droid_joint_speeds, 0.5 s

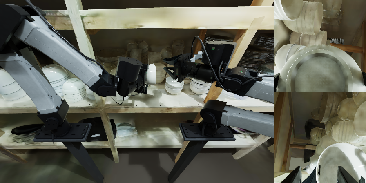R joints 45 18 18 -7 4 79, 188 -140 239, 75 65 -12, 4 -22 -97, 39. L joints -80 89 37 36 -48 -108, 192 -52 180, 85 -50 -19, 21 -1 98, 86. Camera -256 -4 427, 79 -1 -61, -1 -100 1

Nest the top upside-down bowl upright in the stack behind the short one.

[0.17, 0.46, 0.00, 0.46, 0.17, 0.05, 0.59, 0.00, 0.00, -0.02, 0.01, 0.00, 0.00, 0.39]
